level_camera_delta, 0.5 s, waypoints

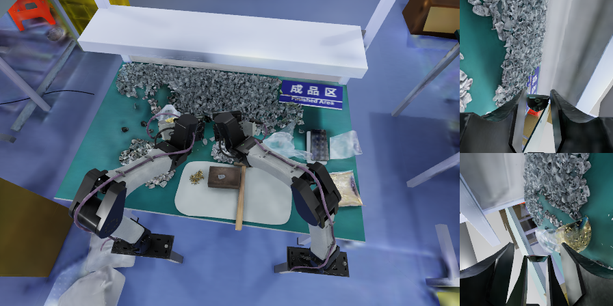R -46 753 539, -17 44 88, 5 90 -44, 55. L -101 756 535, 2 45 89, -2 -89 45, 29. Camera 929, 1 89 46, 100 -1 0

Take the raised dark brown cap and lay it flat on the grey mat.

R483500497500500500488 L499500499500500500490
